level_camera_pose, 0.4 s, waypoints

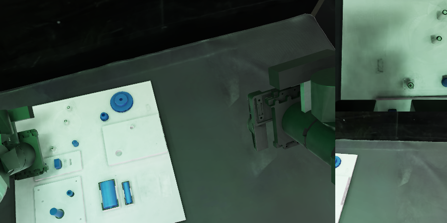R 176 520 224, -25 65 72, 95 0 32, 73. L -320 727 192, -8 91 42, 97 -2 22, 7. Camera 757, -2 91 42, 100 2 0
R544630306475565572595500532073 L420682298492591542597498522007

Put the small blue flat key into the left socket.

R544630306475565571595500533073 L421679298493590542598498521022
